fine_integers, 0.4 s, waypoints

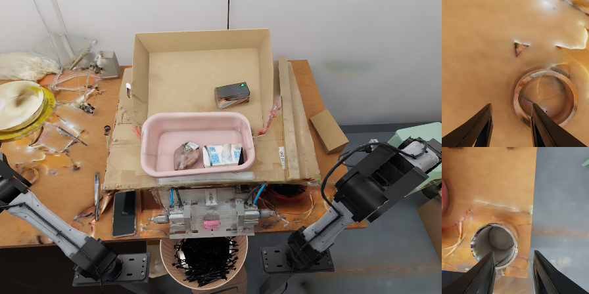R 212 -525 137, 34 9 -94, 7 -100 -7, 41. L 344 713 68, 26 11 -96, 25 -97 -4, 41. Camera -178 -35 910, 57 -3 -82, -5 -100 0
21172,-52493,13744,-30144,-839,-5281,4078,34350,71264,6806,-30118,-3716,-4265,4129

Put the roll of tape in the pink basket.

21184,-52521,13789,-30122,-868,-5246,3988,33662,70794,1250,-30612,-3873,-3918,4006
